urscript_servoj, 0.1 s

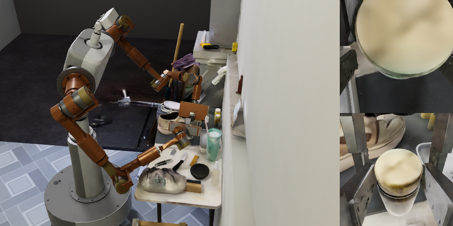R joints 146 -86 -99 -84 58 72 -48, 463 6 132, 18 82 -54, 98 -21 1, 31. L joints 18 90 -55 -78 -55 88 41, 468 25 103, -10 -52 -85, -98 20 0, 55. Camera 519 -1561 1300, -9 82 -56, 99 10 0
servoj([2.5511, -1.4942, -1.7269, -1.4594, 1.0152, 1.2611, -0.8381]) # right
rq_move(162) # right
servoj([0.3172, 1.5621, -0.9603, -1.3605, -0.9607, 1.5290, 0.7127]) # left
rq_move(87) # left

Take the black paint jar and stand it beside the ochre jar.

servoj([2.5461, -1.4917, -1.7227, -1.4596, 1.0160, 1.2607, -0.8375]) # right
rq_move(255) # right
servoj([0.3188, 1.5675, -0.9559, -1.3541, -0.9562, 1.5227, 0.7139]) # left
rq_move(88) # left
